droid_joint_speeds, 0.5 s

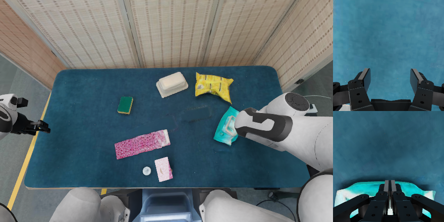R joints -20 -4 -9 -162 -1 158 50, 324 -427 91, -1 0 -100, -84 55 1, 1. L joints 66 -13 -29 -146 -9 134 -7, 346 512 208, -1 0 -100, 10 -100 0, 54. Camera 139 -45 864, 38 1 -93, -5 -100 -3

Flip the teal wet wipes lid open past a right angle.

[0.02, 0.24, 0.01, 0.01, 0.13, 0.24, -0.09, 1.00, 0.00, 0.00, 0.00, 0.00, 0.00, 0.00, 0.00, 0.36]
